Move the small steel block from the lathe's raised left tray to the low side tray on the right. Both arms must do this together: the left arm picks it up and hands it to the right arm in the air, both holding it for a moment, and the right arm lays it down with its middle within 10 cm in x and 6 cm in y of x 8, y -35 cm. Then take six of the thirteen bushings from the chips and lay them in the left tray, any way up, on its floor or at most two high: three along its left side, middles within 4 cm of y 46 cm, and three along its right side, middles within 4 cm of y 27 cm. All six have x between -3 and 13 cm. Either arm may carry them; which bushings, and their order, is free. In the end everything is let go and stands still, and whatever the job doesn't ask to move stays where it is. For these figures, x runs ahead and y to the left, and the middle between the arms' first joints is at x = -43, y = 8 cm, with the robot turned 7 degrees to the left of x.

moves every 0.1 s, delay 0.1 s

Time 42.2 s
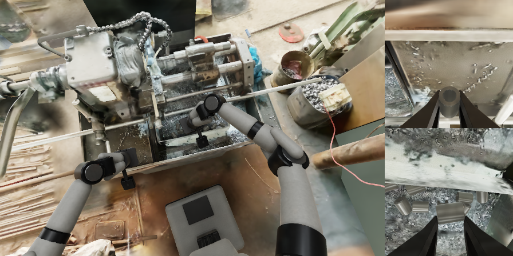C574 R495717311482598501410484459028e565638266 L433704280492596528403499475019e417623192

R476487480504503499490 L468492497501496500490
R475487482504504498490 L467493496501496501490
R482490490503503499490 L477496497
R480491490502502500490 L478497497
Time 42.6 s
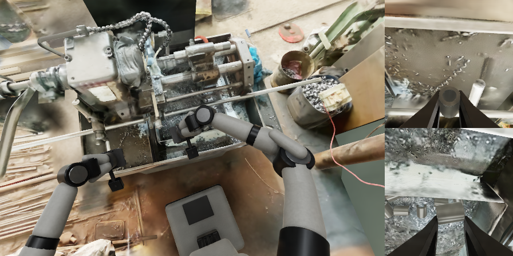C574 R486713302485599505408488462028e566635266 L423701279491596528404499471019e416621189

R474491486503503500490 L475497497501498500490
R477492487 L477499497501497500490
R473492486502501500490 L475501494500497500490
R473492489503504498490 L475502493500497500490
